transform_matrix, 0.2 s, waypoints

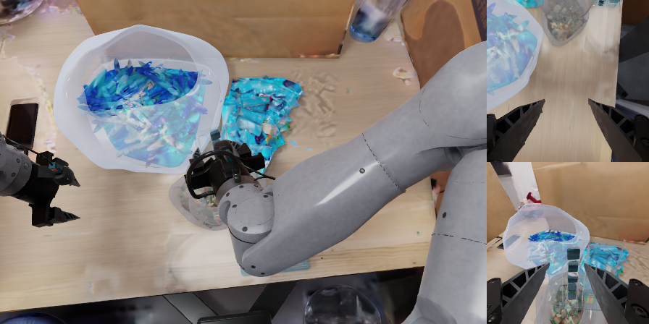R 404 -4 241, 84 22 -50, 23 -97 -5, 54. L 349 293 163, 2 -23 -97, -100 -9 1, 70. Camera 94 -31 848, 41 -4 -91, -10 -99 0
right matrix: 0.496 0.231 0.837 0.404 0.075 -0.972 0.223 -0.004 0.865 -0.048 -0.499 0.241; gripper: 0.054
left matrix: 0.090 -0.996 0.016 0.349 -0.968 -0.091 -0.233 0.293 0.234 0.005 -0.972 0.163; gripper: 0.070

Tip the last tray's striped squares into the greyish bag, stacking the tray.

right matrix: 0.425 0.330 0.843 0.384 0.118 -0.943 0.310 0.009 0.898 -0.032 -0.439 0.241; gripper: 0.048
left matrix: 0.094 -0.995 0.018 0.348 -0.970 -0.095 -0.223 0.293 0.224 0.003 -0.975 0.163
